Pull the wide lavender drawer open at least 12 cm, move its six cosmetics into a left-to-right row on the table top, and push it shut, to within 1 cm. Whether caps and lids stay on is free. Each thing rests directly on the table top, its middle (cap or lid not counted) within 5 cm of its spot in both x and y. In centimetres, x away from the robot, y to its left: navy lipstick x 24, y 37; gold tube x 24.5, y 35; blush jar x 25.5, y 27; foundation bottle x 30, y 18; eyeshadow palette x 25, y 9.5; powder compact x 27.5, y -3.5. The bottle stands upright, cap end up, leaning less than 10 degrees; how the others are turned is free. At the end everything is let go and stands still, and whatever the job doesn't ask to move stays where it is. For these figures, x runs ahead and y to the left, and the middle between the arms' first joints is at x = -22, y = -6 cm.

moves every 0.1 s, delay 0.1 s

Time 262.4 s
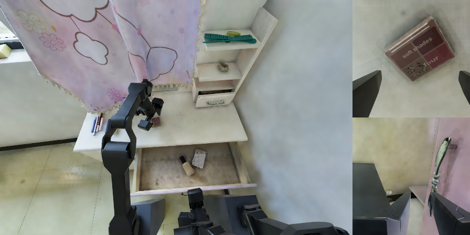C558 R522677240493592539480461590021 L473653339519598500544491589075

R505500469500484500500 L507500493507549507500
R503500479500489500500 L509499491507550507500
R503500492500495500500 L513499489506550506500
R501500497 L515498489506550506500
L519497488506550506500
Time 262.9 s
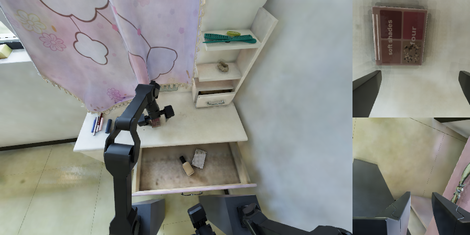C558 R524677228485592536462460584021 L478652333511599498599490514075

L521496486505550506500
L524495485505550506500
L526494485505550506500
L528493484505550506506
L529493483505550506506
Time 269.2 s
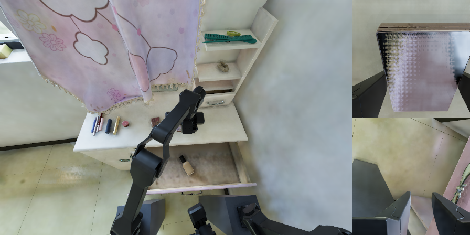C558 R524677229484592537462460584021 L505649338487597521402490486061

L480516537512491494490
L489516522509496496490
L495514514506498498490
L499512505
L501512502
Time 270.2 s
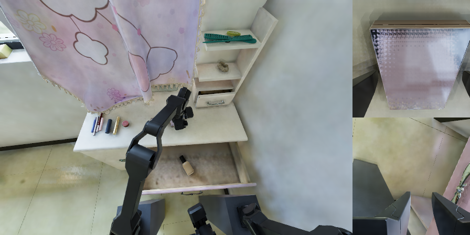C558 R524677229484592537462460584021 L497659348490594532403498476082

hold
hold
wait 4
L500489498
L500478496499498500500
L501477494497481493500
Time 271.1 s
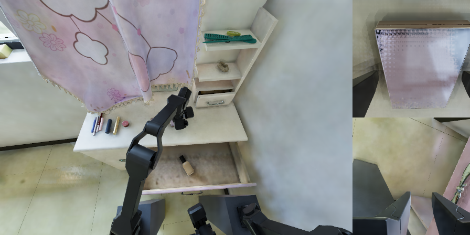C558 R524677229484592537462460584021 L498657348490594531403498476081

L503483492496465486500
L502492490494455483500
L503497490493454484500
L502499485493452485500
L503501478493452486500
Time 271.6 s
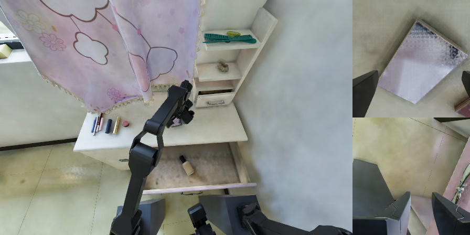C558 R524677229484592537462460584021 L499651343494598517445511417081

L503501470494452487500
L503501463495452487500
L503502452495452487500
L503502445495451487500
L504503438494451488493
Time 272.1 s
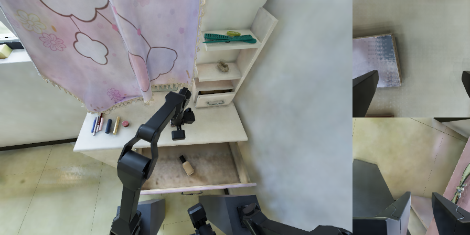C558 R524677229484592537462460584021 L501651325502600508519507402081

L503503435493451488493
L504504433491452488500
L504504433490453489500
L507507443490452489495
L509512453490452488500
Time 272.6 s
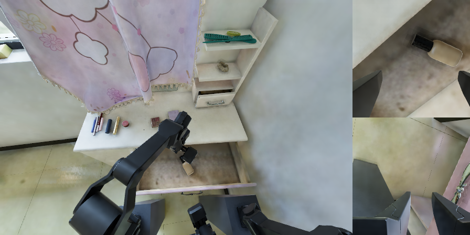C558 R524677229484592537462460584021 L503653290515599502590487457073

L512518471491453486500
L515523483491453485500
L516526497491458485500
L516526505493463486500
L512520508495474489500
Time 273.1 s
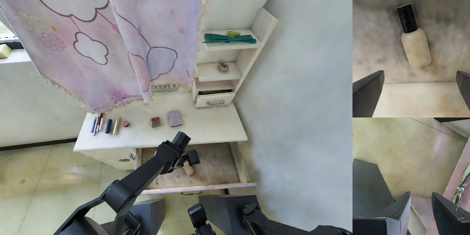C558 R524677229484592537462460584021 L510664282534594507588466533070

L508514505496483492500
L504506503499492496500
L501502501499497499500
hold
hold
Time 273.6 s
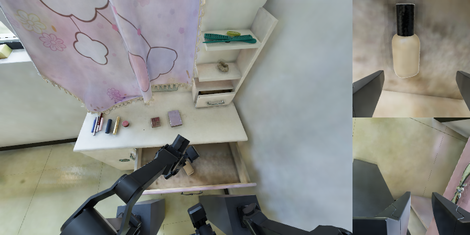C558 R524677229484592537462460584021 L512668283538592510579462548070

hold
hold
L502509501
L505518501
L508530501
L509538501
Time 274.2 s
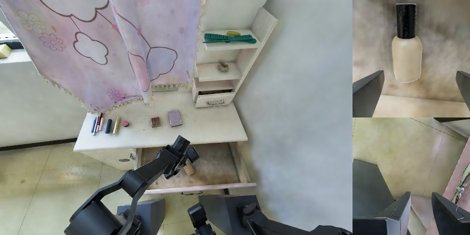C558 R524677229484592537462460584021 L514672284538592510579462547070

L509536501
L507531502
L504521502
L503515501
L502508501501500500489
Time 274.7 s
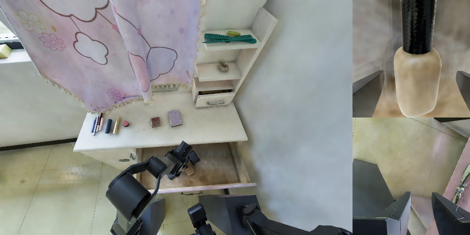C558 R524677229484592537462460584021 L517687284538592510580462547070

L501503501501500500489
L501501500500500500487
L500502500500500500495
L500500501500500500460
L500499500500500500460
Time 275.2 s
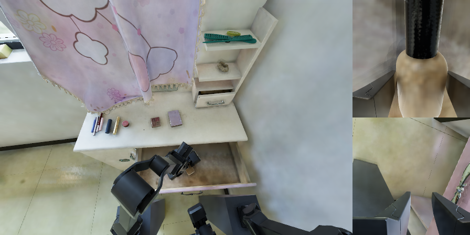C558 R524677229484592537462460584021 L517689284538592511580462547041

L501499500500500500460
L500499501500500500461
L501498501500500500461
L500499501500500500461
hold
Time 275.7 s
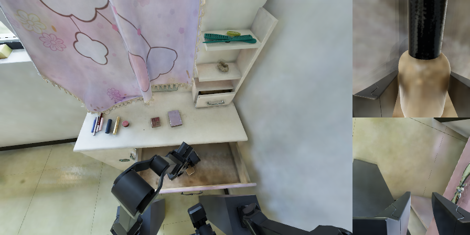C558 R524677229484592537462460584021 L517689284537592510580463547040

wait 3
L498488499
L495478498
L490458498512506498490
L486444497523512497490
L481437500536516498490
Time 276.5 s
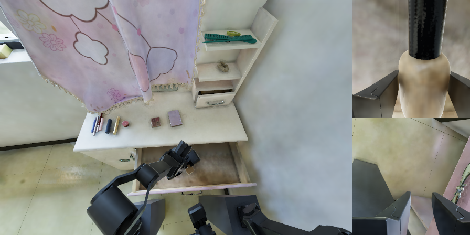C558 R524677229484592537462460584021 L514673284542589520582454535040

L478435506544516498490
L470443519548511503490
L465449531549505507490
L459461545545496511490
L457473551540491513490
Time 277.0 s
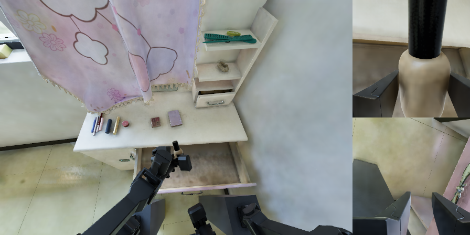C558 R524677229484592537462460584021 L502649294545559567586452484040

L457480555535488514490
L456483555532486516490
L454486554527484517490
L452489554523483516490
L449494551515483513490
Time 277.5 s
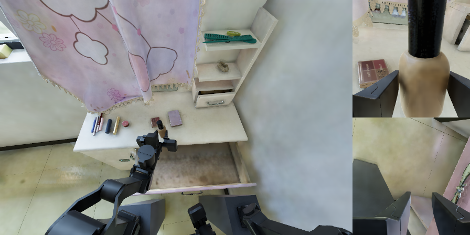C558 R524677229484592537462460584021 L478640325515517597599489487040

L448499549509483510490
L447505545503484506490
L447508543500486504490
L455508535498489502490
L463506529498491501490
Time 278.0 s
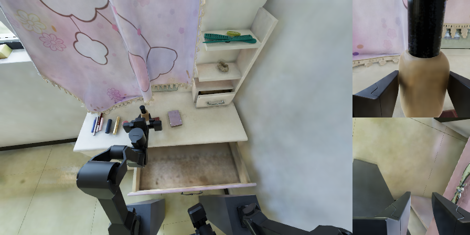C558 R524677229484592537462460584021 L455642345490511599599500510040

L478510518499495500490
L487513510499497500490
L494516504
L498515502
L500509500500500500531
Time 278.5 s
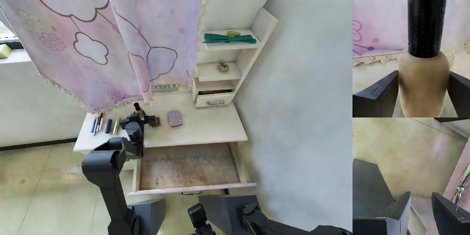C558 R524677229484592537462460584021 L446648352483513598599500517040

L502503500501500500531
L502500500501500500530
L501501500500500500510
hold
hold
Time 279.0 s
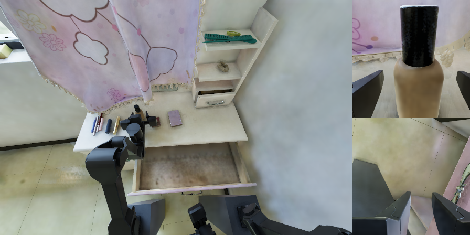C558 R524677229484592537462460584021 L447649352483512598599500517071

hold
hold
R499500512500506500500 L502497490
R497500523500513500500 L504494480
R495502539501521500500 L507483467492501500500
R493504549501526500500 L509473459484502500500
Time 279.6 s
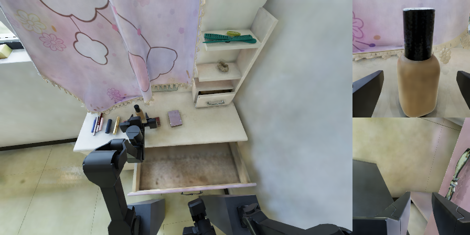C558 R523677236491592539476460589021 L448645345483514598599501517071

R495514542500519500500 L509463461470503499505
R496523529500510500500 L507458466460504498505
R498522515 L504453466461504496511
R499516509 L503452464467503495507
R500508503500500500495 L504452461477502495507
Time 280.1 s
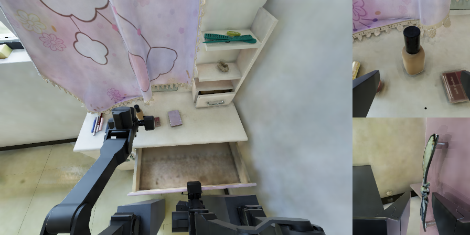C558 R521684250498592540494460591021 L451626329490562577599504510082

R501503501500500500495 L504451459485502496500
R500501500500500500492 L504455463493502497500
R501501500499500500495 L504459466497501498500
R501501500499500500495 L503471475
R501500499500500500495 L502479483
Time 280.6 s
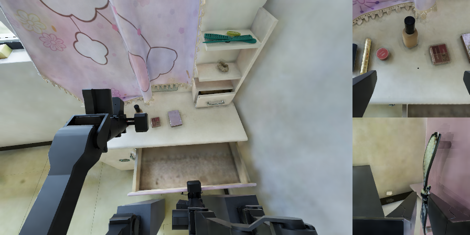C558 R521686250498592540494460591009 L453604311495577564600500507084

R501500500500500499495 L501491492
R500500500500500500495 L501496497
R500500500500500500495
R500500500500500500495
R500500500500500500506
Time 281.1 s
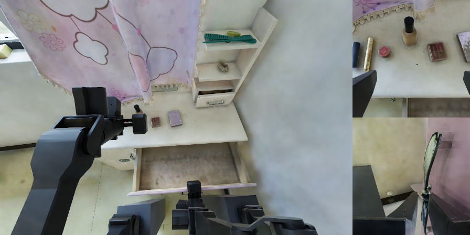C558 R521686250498592540494460592008 L453600308496577564600500507084

hold
R500500505
R500500510
R500500514
R499500515501499500500
R499500515
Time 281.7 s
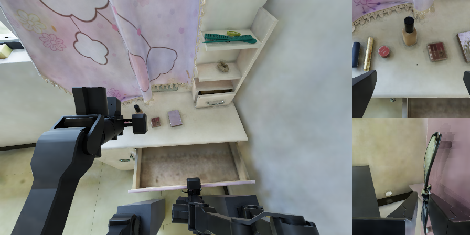C558 R521686254498592539494460592008 L453600308496577564600500507084

R500500511
R500500511501500500500
R499500513
R499500516502501500500
R499500516
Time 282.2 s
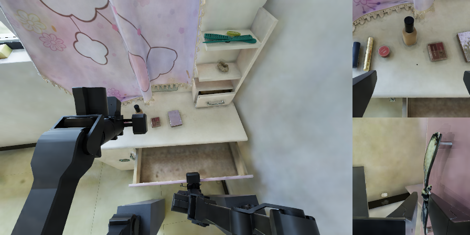C558 R521686260497591540494459591008 L453600308496577564600500507084

R499500513
R499500513
R499500514501500500500
R499500516
R499500516502499500500
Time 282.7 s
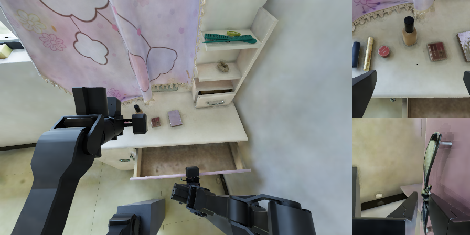C558 R520686267497591542494458591008 L453600308496577564600500507084

R499500515
R499500510
R499500511
R499500513501500500500
R498500515502500501500
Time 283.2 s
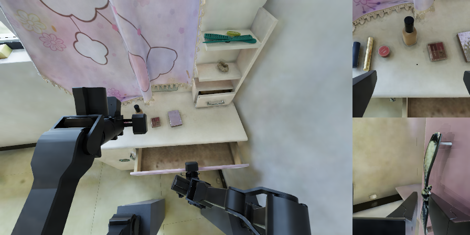C558 R520686273497590543493457590008 L453600308496577564600500507084

R498500515
R499501516502500500500
R498500511
R499500510501500501500
R499500512502499501500
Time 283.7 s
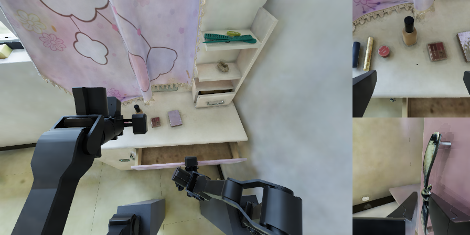C558 R519686280496589546494454589008 L453600308496577564600500507084

R498500515
R498500515503499501500
R498500516503499502500
R499500511
R498500510501500501500
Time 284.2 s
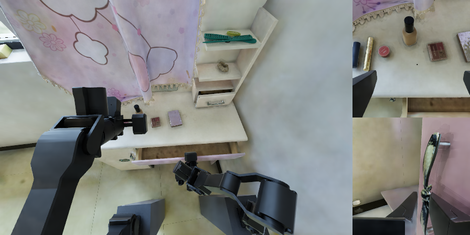C558 R519686287493587550494450586008 L453600308496577564600500507084

R499500512502500501500
R498500515503499501500
R498501514502499501500
R498500513502499501500
R498500508
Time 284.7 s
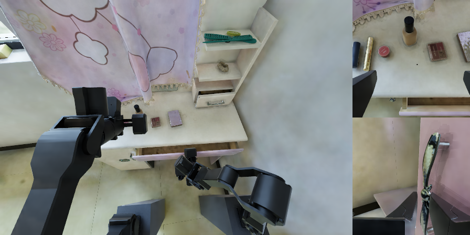C558 R518686293492585553494447584008 L453600308496577564600500507085

R499500507
R499500508501500501500
R498500510502499502500
R499501508
R499500507
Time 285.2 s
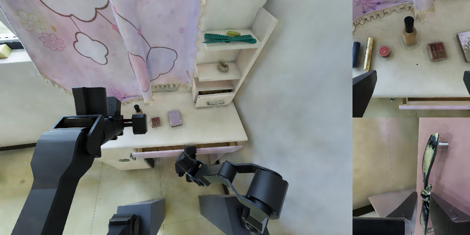C558 R518686297490583555494445583009 L453600308496577564600500507085

R498500506501500501500
R498500506
R499500504
R499500504501499500500
R499500504
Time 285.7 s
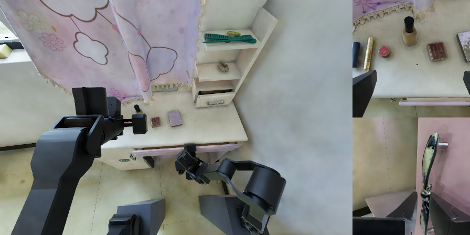C558 R518686299490582556495444582009 L453600308496577564600500507085

R499501504
R499501505501500501500
R498500505
R499500504
R499500504500499501500
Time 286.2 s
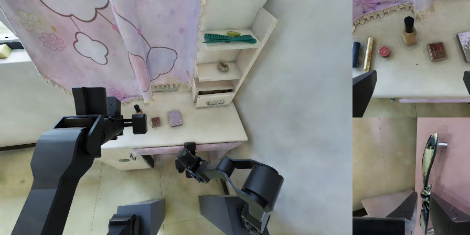C558 R517686302489581557495442581009 L453600308496577564600500507085

R499501505
R498500505501499501500
R498500505
R499501505
R498500505
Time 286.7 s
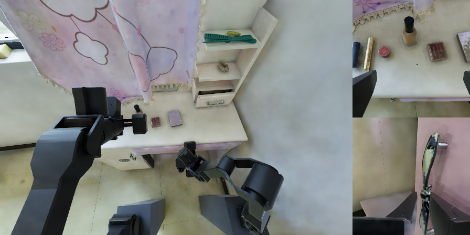C558 R517686302487581557494442581009 L453600308496577564600500507085

R498500504
R497500504
R499501504
R498501504
R498500504
R498500504
R498500504
R498500504
R498500504
R498501504
R498501504
R497500504
R498500504501500500516
R498500503501500501516
R500493497501500501510
R503486490
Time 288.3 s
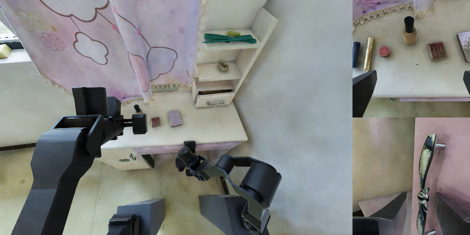C558 R517686303487581558494441581023 L453600308496577564600500507085

R506475481
R509467475
R510466475
R510469477
R508477483
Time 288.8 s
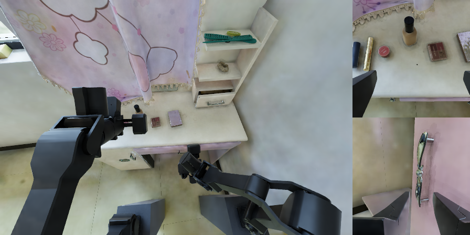C558 R520672294487580558493441580023 L453600308496577564600500507085

R506484488
R502492495
R500497498
hold
hold
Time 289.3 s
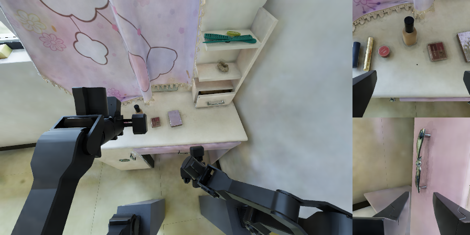C558 R522667290487581558493441580023 L453600308496577564600500507085

hold
hold
hold
hold
hold
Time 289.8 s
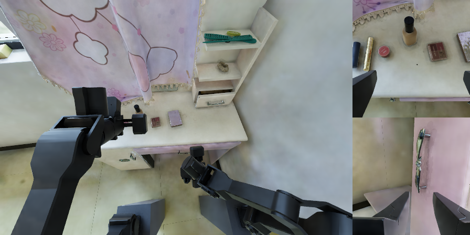C558 R522667290487580558493441580023 L453600308496577564600500507085

hold
hold
hold
hold
hold
